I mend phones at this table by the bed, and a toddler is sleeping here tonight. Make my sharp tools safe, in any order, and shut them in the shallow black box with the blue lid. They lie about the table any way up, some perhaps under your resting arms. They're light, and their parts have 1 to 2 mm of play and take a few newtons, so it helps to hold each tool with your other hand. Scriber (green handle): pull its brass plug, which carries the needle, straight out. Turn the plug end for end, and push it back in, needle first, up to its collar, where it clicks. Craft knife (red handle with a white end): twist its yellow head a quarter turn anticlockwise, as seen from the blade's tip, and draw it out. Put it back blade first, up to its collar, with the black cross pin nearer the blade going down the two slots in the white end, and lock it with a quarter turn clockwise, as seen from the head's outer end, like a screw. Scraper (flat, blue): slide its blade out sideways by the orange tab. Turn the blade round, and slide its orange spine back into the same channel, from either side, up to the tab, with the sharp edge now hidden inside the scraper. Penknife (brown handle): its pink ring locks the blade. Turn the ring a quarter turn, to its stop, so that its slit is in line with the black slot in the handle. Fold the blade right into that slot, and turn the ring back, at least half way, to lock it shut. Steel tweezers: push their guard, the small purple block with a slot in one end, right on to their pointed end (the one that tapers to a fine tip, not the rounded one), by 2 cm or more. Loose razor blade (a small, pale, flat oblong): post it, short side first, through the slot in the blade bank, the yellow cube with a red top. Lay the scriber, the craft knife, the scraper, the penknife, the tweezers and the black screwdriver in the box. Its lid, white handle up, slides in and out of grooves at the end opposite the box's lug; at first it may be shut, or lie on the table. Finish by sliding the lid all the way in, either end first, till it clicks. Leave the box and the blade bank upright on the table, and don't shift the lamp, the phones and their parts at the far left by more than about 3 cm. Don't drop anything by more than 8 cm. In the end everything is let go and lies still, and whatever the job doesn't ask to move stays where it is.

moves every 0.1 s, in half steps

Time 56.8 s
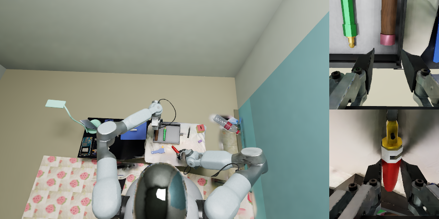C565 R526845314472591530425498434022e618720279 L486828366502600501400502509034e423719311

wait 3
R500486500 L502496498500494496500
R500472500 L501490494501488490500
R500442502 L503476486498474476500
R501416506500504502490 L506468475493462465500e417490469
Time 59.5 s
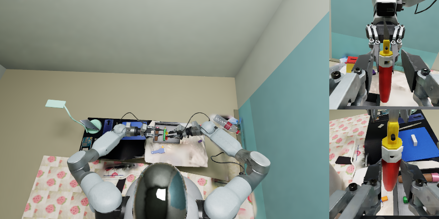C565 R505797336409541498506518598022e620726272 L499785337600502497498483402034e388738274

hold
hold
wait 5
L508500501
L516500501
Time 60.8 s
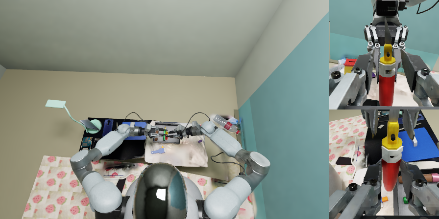C565 R505797336409540498506519598022e620727271 L506785337600502497498483402034e390739276

L508498499
L504498500
L502498500500500500466
L500498500500500500466
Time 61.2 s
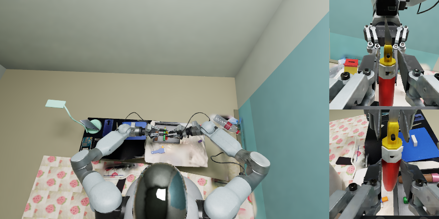C565 R505797336409540498506519598022e620727271 L507785337600502497498483402017e391739276

L500498500500500500477
L500498500500500500491
L498498500500500500491
L498498500500500500491
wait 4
R500500500500506500490 L500500502500494502491
R500500500500512498490 L500500502500488502491
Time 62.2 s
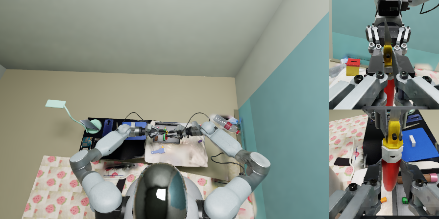C565 R504797337409541501509518598022e621727270 L507785338600503500501483402010e389738274

R502500496500526496490 L500500496500476504491
R502500496499538494490 L502500496501464506491
R501500490499544492490 L503496490501458506491
R501496490499550490490 L503494490501452508491
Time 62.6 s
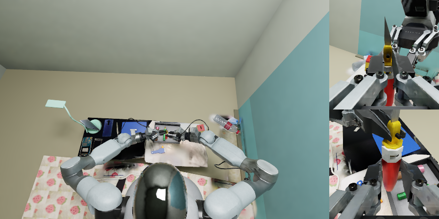C565 R505797338415545528538517591022e627725260 L507786340595509529530485406010e381736265

R499496488497552492490 L503494488499448508491
R499496486497550492490 L503494488499448506491
R501498488497546492490 L503496488501454506491e496518452
R499496490499540492490e491536471 L503494490501460506491e506528459
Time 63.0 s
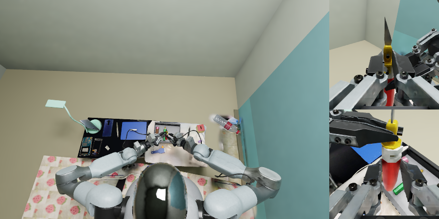C565 R506797337434551555569514571022e629727253 L507786339578514561563489423010e377736255

R499496494500528496490e488534479 L501496494498472502491
R500496496500518498490 L502496496498484500491
R500500500500508498490 L502498500500492500491
hold
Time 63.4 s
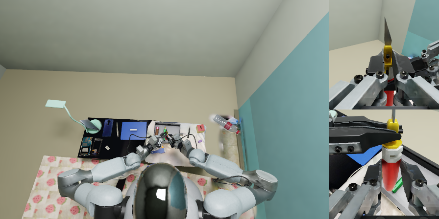C565 R506797337441552562577513563022e627732251 L507785338570515570571489431010e379739252

L502496500
L502490500
L502478502
L502466504
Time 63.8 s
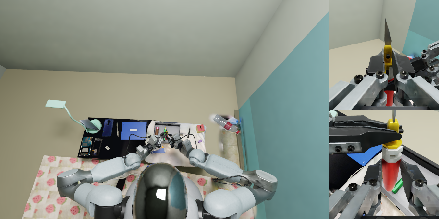C565 R505797337441552562577513563022e627732251 L506785338570517570572489431010e378738252

L505458506
R506504499 L507454507
R506508497 L509456505510502501491
R508512497 L509458505517504507491
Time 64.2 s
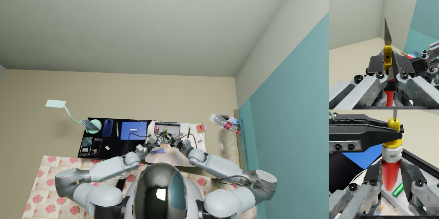C565 R504795337440550562577513563022e627732251 L506782339569519570572493431010e377736253

R510514497 L509462505536508525491
R510516497498498498490 L509466505554512543491
R504506498 L502490502568514564491
L498494500579516575491
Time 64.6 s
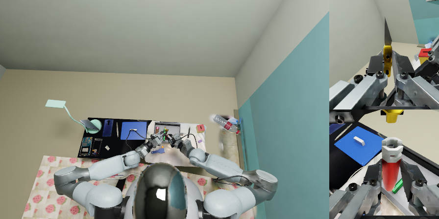C565 R506797337440552561576513563022e627732251 L507777340570514570556550434010e376734255

L498490502583516579491e497490508
L500490504583516579491e497490508
L500492504583516577491
L500494502583516577491
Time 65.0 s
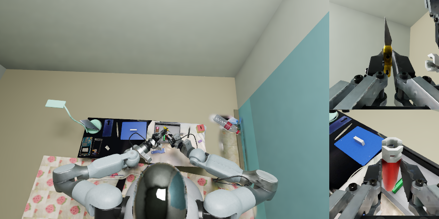C565 R506797337440552561576513563022e627732251 L507775340571512569503598480010e375731259

L500498500583516577491
L500498500583516577491
L498500500583516579491
L498500500583514579491e499490510
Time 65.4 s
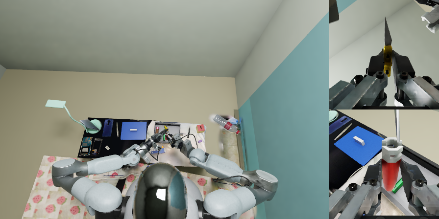C565 R506797337440552561576513563022e627731251 L507775340573511568450576542010e375726264

L500500500579514573491e500498502
L500500500577514573491
L498504500559510555491
L500504500539508535491
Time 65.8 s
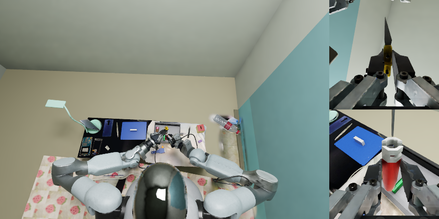C565 R506797337440552561576513563022e627731251 L507774340574511566433520572010e375725265

L500514498518504518491
L498512502505500508491e503512492
L500508502e501512492
L500504502
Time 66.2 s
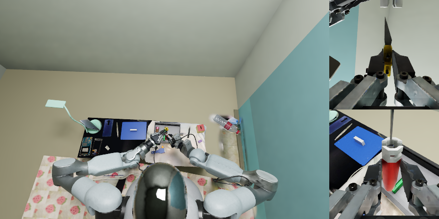C565 R506797337440552561576513563022e627731251 L507775340574512566433512573010e375726265

hold
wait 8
L498504500502502498491
L498506502502506498491
L496510504502506500491
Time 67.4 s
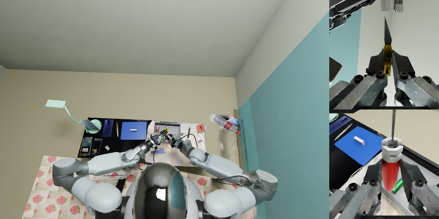C565 R506797337440552561576513563022e627731251 L507777340576511564435512575010e376726265

L495508507502504500491
L494510505
L496512502
L500518498
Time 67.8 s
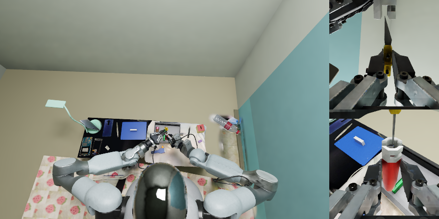C565 R506797337440552561576513563022e627731251 L506778341577510563436511576010e376726265

L501522494e505520488
L501526492e505522486
L499524494
L500516496
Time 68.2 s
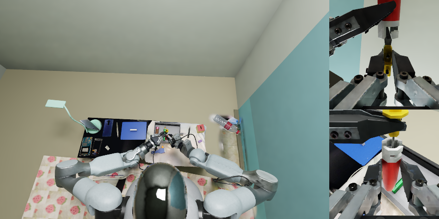C565 R506797337440552561576513563022e627731251 L507783339577510563436511576010e377730263

L500510496
L500506498
hold
hold
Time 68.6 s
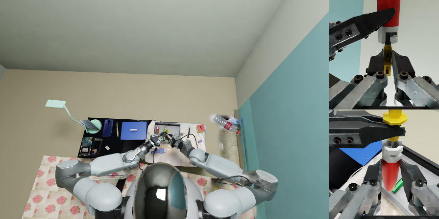C565 R506797337440552561576513563022e627731250 L507784339577510563436511576010e377730263

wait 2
L500502498
L500504498498502500491
L500508498
L498512500
L500512500
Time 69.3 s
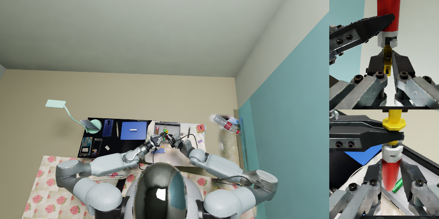C565 R506797337440552561576513563022e627731250 L507786339577511563437512576010e377731263

L500510498e503514488
L500506498e501510486
hold
L500502500500500500523
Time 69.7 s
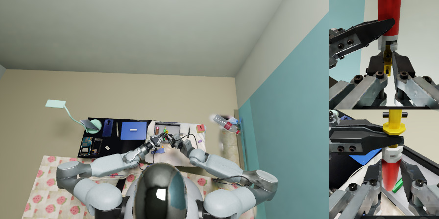C565 R506797337440552561576513563022e627731250 L507787339577510563437512576011e378732262

L500502500500500500523
L500502500500500500519
L500500500500500500507
hold
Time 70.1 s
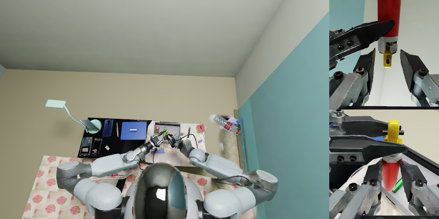C565 R506797337440552561576513563022e627731250 L507787339577510563437512576031e378732262

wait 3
L498494500
L496490498
L496488498
L496488500
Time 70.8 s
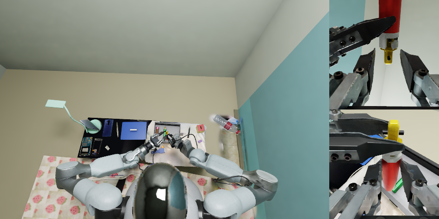C565 R506797337440552561576513563022e627731250 L506786338577510562437512577031e377732261

L498492500
L498494502
L498496502
L498496502
L498496504
L498496504
L498496502
L498496502
L498496502
L500498502
L500498504
L500498502
hold
L503498506498500500500
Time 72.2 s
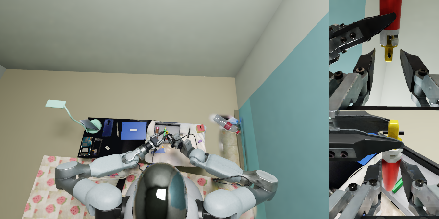C565 R506797337440552561576513563022e627731250 L506785338577511562437512576031e377731261

R500500500500502500490 L505498508498498500500
L505496506
L504496502
L502498500500500500469
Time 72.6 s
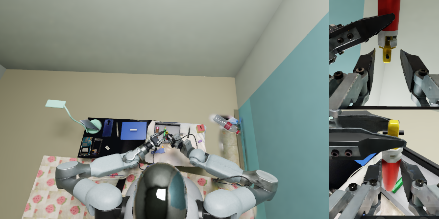C565 R506797337441552562577513563022e627731250 L506785339577511563436513576027e377731262

L502498500500500500469
L502498500500500500479
L502498502500500500491
L502498502500500500491
L502496500500500500491
R500500500500494500490 L502496500500506498491
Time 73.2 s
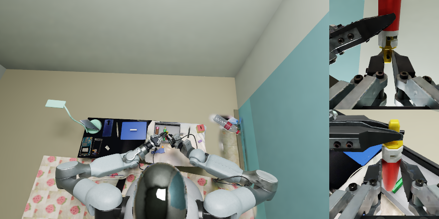C565 R506797337441552561576513563022e628731251 L507785339577512562437513576010e377731262

R500500500500488502490 L502496500500512498491
R500500500500474504490 L502496502502526496491
R500498500501464506490 L504496500501536492491
R502498504501454508490 L502494502501546490491e507502515
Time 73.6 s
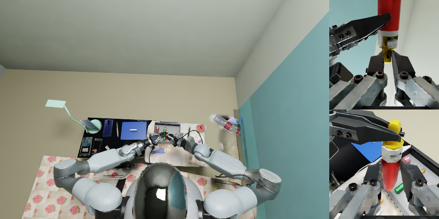C565 R505797336427550547561516578022e629728252 L507786338589509544455516588010e377729264

R502500502501448510490 L502496502501552490491e520514526
R505498508503448510490 L503496506501552490491
R503502508503450510490 L501500506501550490491
R501502510501454508490e463522556 L501500508501546492491
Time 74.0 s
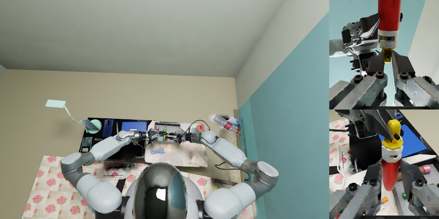C565 R505797335411543515525519595022e626727261 L507785336600501507493518598010e383732272

R501504512501460506490e457526556 L501502510501540494491
R501500514501474506490 L499498512501526494491
R501500512500484504490 L501500512500514496491
R501502506500492502490 L503500506500506498491
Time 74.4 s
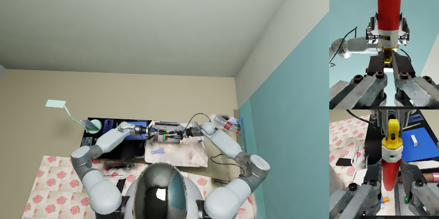C565 R505797336408540499507519598022e620730268 L507785338599498489511518598010e391736281

R501502506 L502500504e506510499
L502498500500502500523e504508496
L502498500500502500523
L502498500500500500519
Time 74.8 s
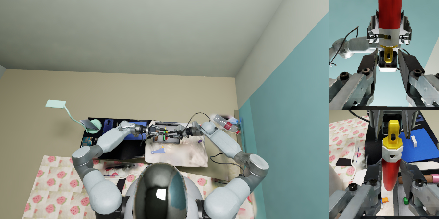C565 R505797336408539498506519598022e619731269 L507784338599497488512518598028e392737281

L500502500500500500507
hold
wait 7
L482500502
L464500505
